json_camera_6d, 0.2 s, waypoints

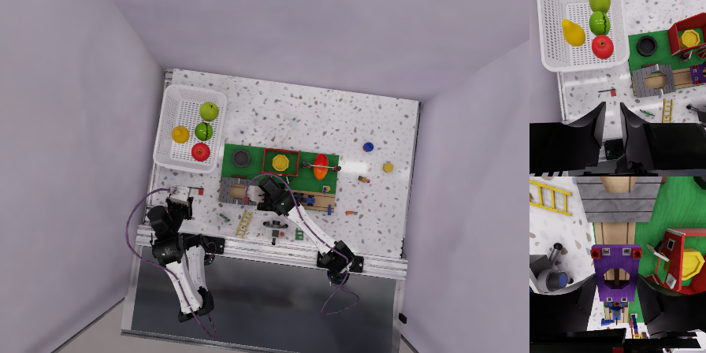R 37 82 1337, -32 0 95, 11 -99 3, 62. L -283 77 1191, 20 -71 68, 97 25 -2, 25. Camera 1429, -1 -4 -100
{"right": {"position": [0.037, 0.082, 1.337], "rotation": [-0.940, -0.111, -0.322, 0.106, -0.994, 0.031], "gripper": 0.062}, "left": {"position": [-0.283, 0.077, 1.191], "rotation": [0.154, -0.659, -0.736, 0.968, 0.249, -0.020], "gripper": 0.025}}

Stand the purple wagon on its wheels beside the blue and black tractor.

{"right": {"position": [0.038, 0.083, 1.341], "rotation": [-0.942, -0.114, -0.315, 0.106, -0.993, 0.041], "gripper": 0.051}, "left": {"position": [-0.283, 0.077, 1.191], "rotation": [0.154, -0.659, -0.737, 0.968, 0.249, -0.020], "gripper": 0.024}}
